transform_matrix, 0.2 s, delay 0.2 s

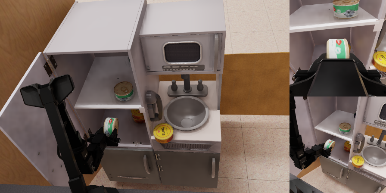R 275 44 209, 94 -7 -32, -10 -99 -6, 38. Camera -201 -250 891, 67 21 -72, 14 -98 -15
matrix: 0.313 -0.096 0.945 0.275 -0.090 -0.993 -0.071 0.044 0.945 -0.063 -0.320 0.209; gripper: 0.038

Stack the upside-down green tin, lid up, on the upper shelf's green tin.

matrix: 0.255 -0.051 0.966 0.267 0.200 -0.974 -0.105 0.032 0.946 0.220 -0.238 0.250; gripper: 0.000
